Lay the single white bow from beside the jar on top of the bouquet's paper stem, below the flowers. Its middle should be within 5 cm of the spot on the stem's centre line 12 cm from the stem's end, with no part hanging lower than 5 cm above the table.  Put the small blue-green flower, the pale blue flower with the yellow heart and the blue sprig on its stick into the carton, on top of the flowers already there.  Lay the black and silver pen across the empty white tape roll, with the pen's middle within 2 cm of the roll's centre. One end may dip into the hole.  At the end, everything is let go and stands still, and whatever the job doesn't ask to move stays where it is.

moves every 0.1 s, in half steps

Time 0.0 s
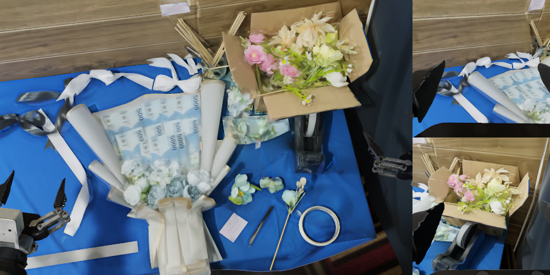C570 R584729343458526587590498543092e622738192 L425728318513527595599500486093e428729157

R473500513496500499460
R447500526492502498460
R427492531493498496460e548500572
R446492520497498497460e553480546
R451498519495498495470
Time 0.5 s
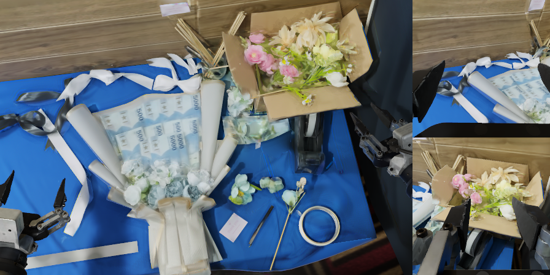C570 R574729349461533586591499542036e630737204 L425728318513527595599500486093e428729157

R440500527493500496482
R427494531493498496494e586444608
R451498517495496496500e566446575
R453498518495498495500
R444502528493502496500
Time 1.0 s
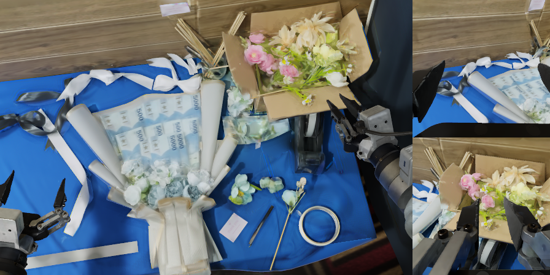C570 R560730355462539584591500541025e643729225 L425728318513527595599500486093e428729157

R430496532493498496500e530462629
R457498521495498496500e528454589
R460498524495500495500
R446502530493500496500
R432494535492500498500e481482624
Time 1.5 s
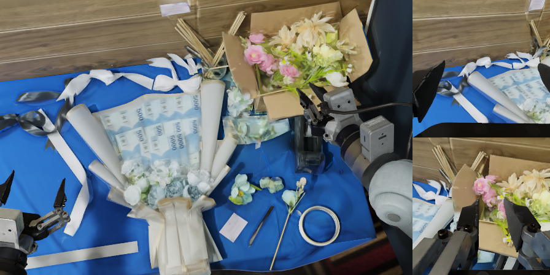C570 R546730361463546581591501541025e644725251 L425728318513527595599500486093e428729157

R458496523e495468584
R459496526497500495500
R447502531493502494500
R430496534490500497500e453484607
R457494525e478470571
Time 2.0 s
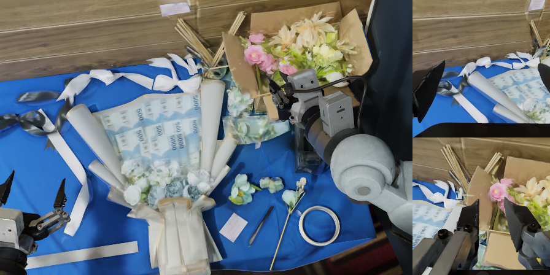C570 R533730367465552578591500541025e636721274 L425728318513527595599500486093e428729157

R461494528497500497500
R447502531493502496500
R432498535490502497500e436484586
R457496525e467470557
R461494528497502497500
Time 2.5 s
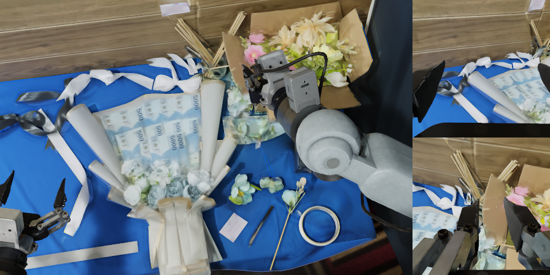C570 R521730374468558575592500539025e625717290 L425728318513527595599500486093e428729157

R447502531493502496500
R432500535490500497500e435470567
R459498526494500498500e470456547
R465496529495502495500
R447504531491502495500
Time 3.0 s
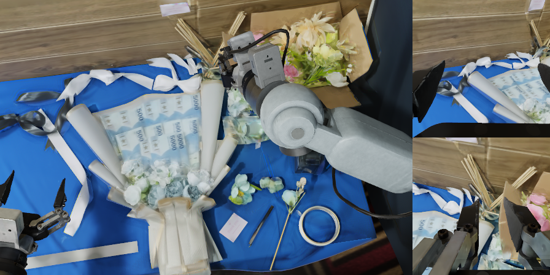C570 R508730380470564571592500539025e613712302 L425728318513527595599500486093e428729157

R432502535490502497500e433458553
R462502524495502496500e469448537
R468510526495502495500
R454530529491502495500
R443538532487502494500e437466532
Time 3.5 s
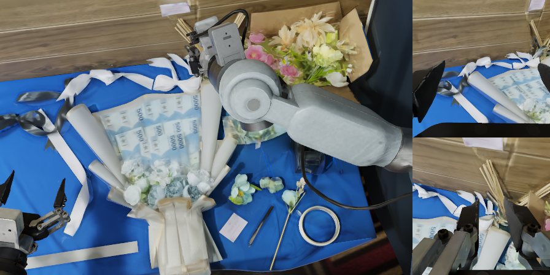C570 R494735386472570565592501539025e599705311 L425728318513527595599500486093e428729157

R469524522493502496500e470454525
R484528520495504496500
R481554515491502495500
R473570513489502495500e465486513
R487548509493502496500e482470512
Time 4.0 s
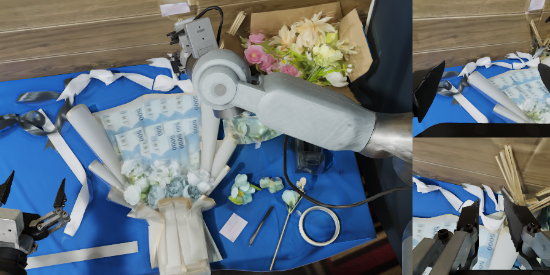C570 R488746389475576560593501537025e591700315 L425728318513527595599500486093e428729157

R497544512495502496500
R494556513493502496500
R491576508489502495500e473496507
R495552503492502498500e483480508
R500544508495502496500
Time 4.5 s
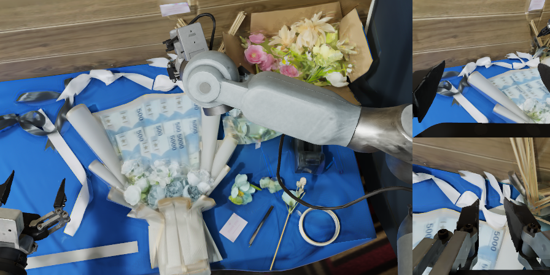C570 R486759390478580555593501536025e586697316 L425728318513527595599500486093e428729157

R493556510493502496500
R491570508491502495500
R497554503495502496500e476492505
R499542504495502496500e479482507
R498534508
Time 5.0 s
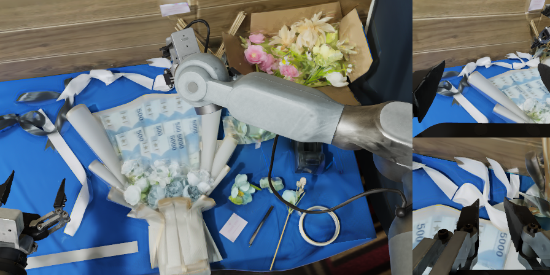C570 R484772391480584551594500535025e581697317 L425728318513527595599500486093e428729157

R496530507497502497500
R499530504
R498526501496500499500e484486504
R499522502e486480504
R502512509
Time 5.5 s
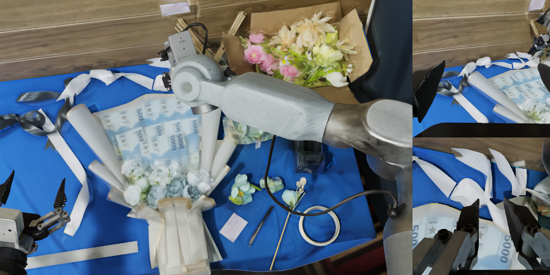C570 R483779392481586548594500535025e577696318 L425728318513527595599500486093e428729157

R498512506499502498500
R497514503
R498516501
R500514500e493484504
R501508498e495482505
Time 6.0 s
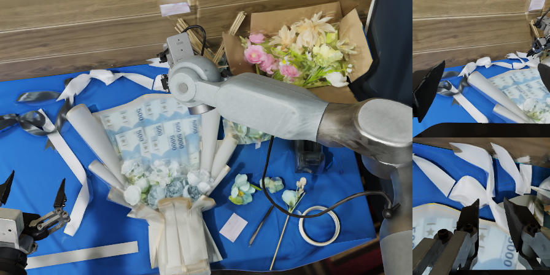C570 R482782392483586547594500534025e575695318 L425728318513527595599500486093e428729157

R503496505
R501496504
hold
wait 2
R496520513
R493538523498500499500
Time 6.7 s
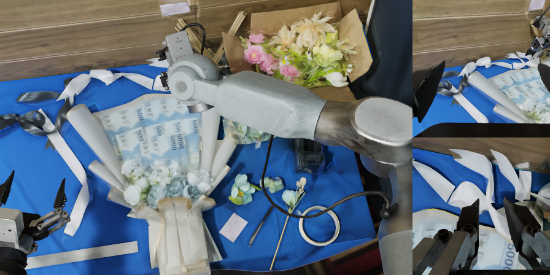C570 R481783394482586548594500535025e573694318 L425728318513527595599500486093e428729157

R496548520
R501532513
R502526509
R497526510
R498528508
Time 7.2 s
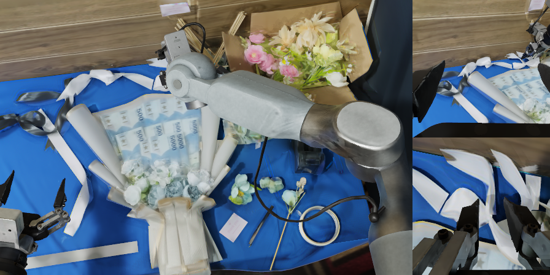C570 R481790398483586547594500534025e567697317 L425728318513527595599500486093e428729157

R498524506e485498500
R499520504e487494501
R500514508
R500510508
R498514506
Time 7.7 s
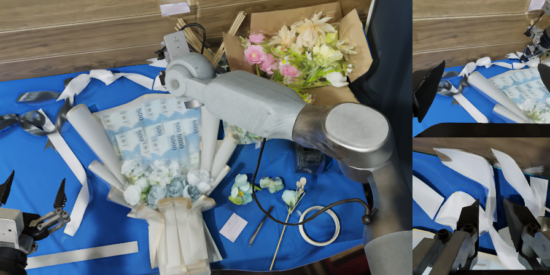C570 R480794400483586547594500534025e564697317 L425728318513527595599500486093e428729157

R498514501
R499512498
R501506498
R501506496
R499506496
R499506496
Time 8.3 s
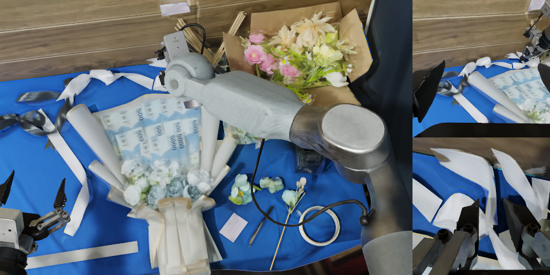C570 R480795400483586547594500534025e563698317 L425728318513527595599500486093e428729157

R499504496
hold
hold
hold
R500502500500498500475
R500500500500498500475
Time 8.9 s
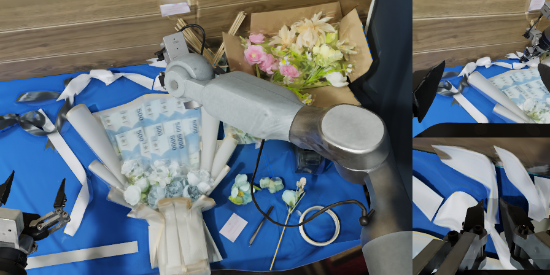C570 R480795400483586547594500535013e563698317 L425728318513527595599500486093e428729157

R502500501499500502484
R502500501499500502492
R501500502500500500492
R500500500500500500492
R489494501500486500492
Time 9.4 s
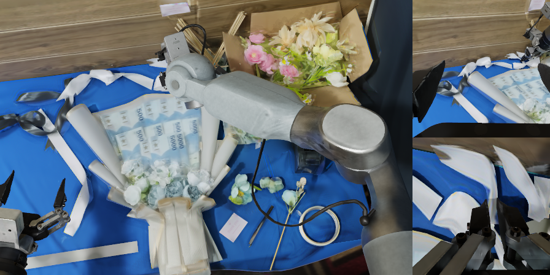C570 R479795400481587546593500537009e563698317 L425728318513527595599500486093e428729157

R477490502500472500492
R472490504500466500492
R469490506502464499492
R474476503502472499492
R481462501500480500492
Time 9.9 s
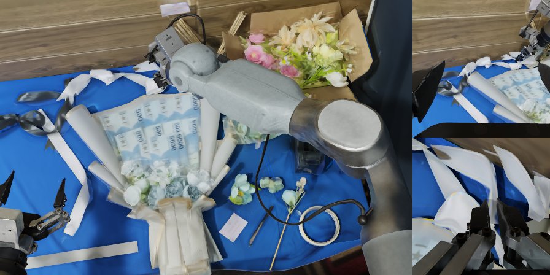C570 R472793399469587539579501561009e563692318 L425728318513527595599500486093e428729157

R491432493502486501492
R502408486502492501492
R503410453502482501492e557422512
R499420425502470501492e562416507
R505434410501466498492
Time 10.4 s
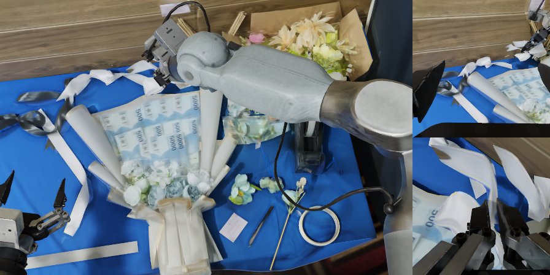C570 R472774388463586534568500574009e574677320 L425728318513527595599500486093e428729157

R507434410500466500492
R505432410500466500492
R507432410500468500492e544418485
R503460445500480500492e520440489
R505486483502494499492
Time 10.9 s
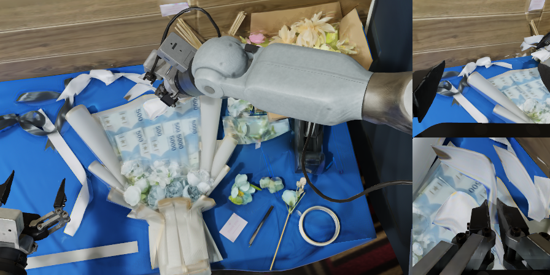C570 R473760370456586525549500587009e584662318 L425728318513527595599500486093e428729157

R504502499
hold
hold
hold
R504498472
R506498441500498500492
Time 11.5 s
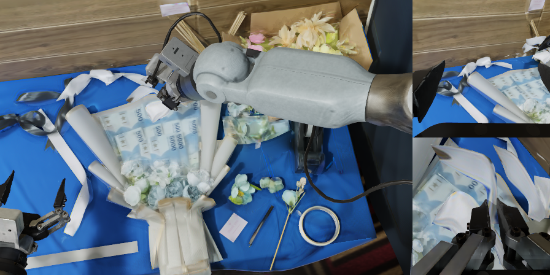C570 R474760369456586526550500587009e585662318 L425728318513527595599500486093e428729157

R504500420
R498498448e498460491
R500498448500496500492e495452490
R508498442502496499492
R507502419
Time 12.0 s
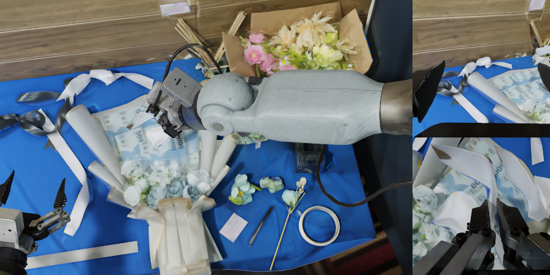C570 R475760352455586524548500588009e588655316 L425728318513527595599500486093e428729157

R507502448e498472491
R504500449498496499492e494466492
R506498441501496498492
R506502421
R504500449
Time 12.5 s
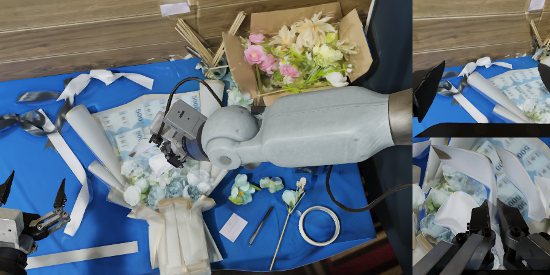C570 R477761337455586523546501589009e589650314 L425728318513527595599500486093e428729157

R502498449500496500492
R504496441
R504500420500494500492
R502500449
R502502451
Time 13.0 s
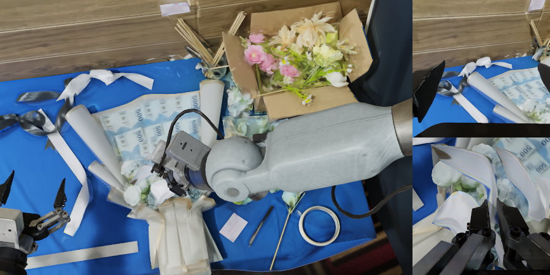C570 R478761324455586522544500590009e590649314 L425728318513527595599500486093e428729157

R504504441
R506510421498496499492
R501508444
R503512447
R503516440500496500492
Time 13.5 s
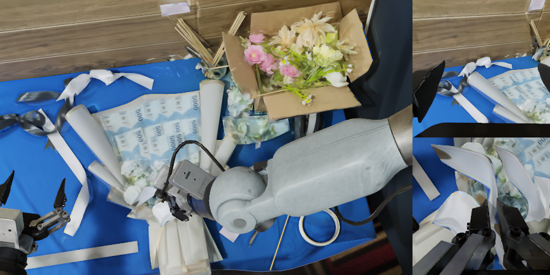C570 R479763311454586522544500590009e589650314 L425728318513527595599500486093e428729157

R504522426498494499492e494538513
R503516447e499538512
R501522461
R500526477
R502530478
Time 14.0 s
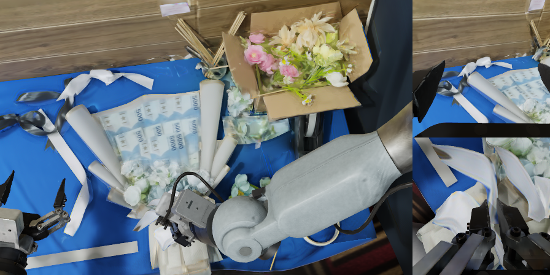C570 R480768302454586521542500591009e587657316 L425728318513527595599500486093e428729157

R501524484
R500520485e502534507
R501516488e507536506
R501514488
R501512490
